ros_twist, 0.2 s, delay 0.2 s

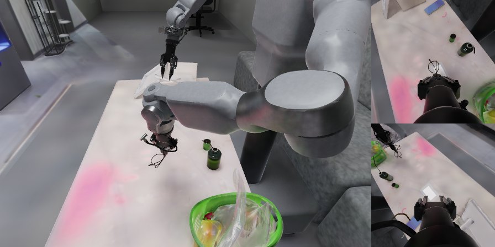R 423 -329 235, 21 33 -92, 77 -63 -5, 47. L 430 147 140, 1 -28 -96, -90 42 -13, 3. Camera 396 708 713, -6 -79 -61, -100 7 0

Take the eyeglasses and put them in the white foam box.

right_twist: {linear: {x: 0.022, y: 0.146, z: 0.016}, angular: {x: 0.12, y: -0.12, z: 0.21}}
right_gripper: {position: 0.054}
left_twist: {linear: {x: 0.028, y: -0.093, z: 0.029}, angular: {x: -0.06, y: -0.19, z: 0.08}}
left_gripper: {position: 0.000}
